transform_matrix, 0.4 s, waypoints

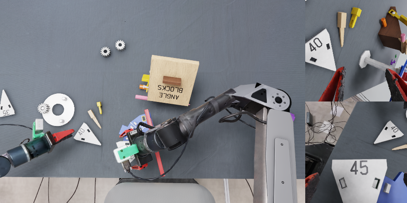R 209 89 198, -23 60 -77, 94 35 -1, 98. L 266 314 135, 38 -70 -60, 33 -50 80, 48. Camera 279 0 995, 11 1 -99, -2 -100 -1
right matrix: -0.264 0.936 -0.233 0.209 0.721 0.352 0.596 0.089 0.640 -0.010 -0.768 0.198; gripper: 0.098
left matrix: 0.863 0.328 0.385 0.266 0.505 -0.504 -0.701 0.314 -0.036 0.799 -0.601 0.135; gripper: 0.048

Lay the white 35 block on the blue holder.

right matrix: -0.265 0.936 -0.232 0.209 0.721 0.352 0.596 0.089 0.640 -0.009 -0.768 0.198
left matrix: 0.933 0.198 0.302 0.299 0.336 -0.780 -0.528 0.407 0.131 0.594 -0.794 0.088
